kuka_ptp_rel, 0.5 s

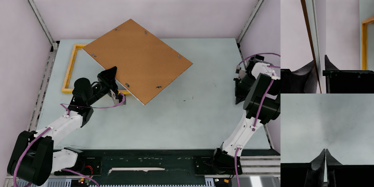R joints -25 116 82 -54 -1 -14, 313 -457 28, 5 -1 -100, -19 -98 0, 0. L joints -19 69 29 38 29 92, 355 135 238, 68 -73 -5, -2 5 -100, 8. Camera -175 19 946, 50 1 -86, 0 -100 -1

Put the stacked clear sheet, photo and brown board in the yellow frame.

L: PTP_REL {A1 -2.64, A2 6.53, A3 -4.85, A4 7.89, A5 -20.95, A6 -1.32}
L: GRIP(0.0)
